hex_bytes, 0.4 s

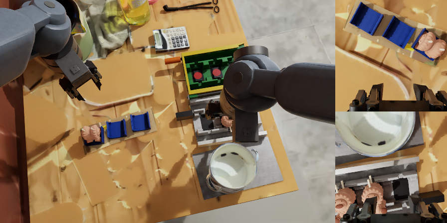R 80 775 272, -10 98 15, -100 -9 -1, 47. L -258 759 343, -1 100 0, -78 0 -62, 47. Camera 868, -7 93 35, 100 7 0

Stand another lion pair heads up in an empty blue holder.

80873480887575370189980080080080080080088C
